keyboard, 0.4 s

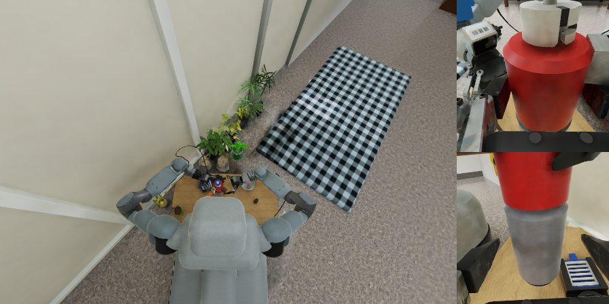R -26 1266 317, -92 25 -30, -32 -1 95, 94. L -36 1189 302, 87 29 -41, -42 0 -91, 68. Camera 1557, 2 91 42, 100 -2 0

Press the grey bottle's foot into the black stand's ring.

R> a14 f4 s5 L> x41
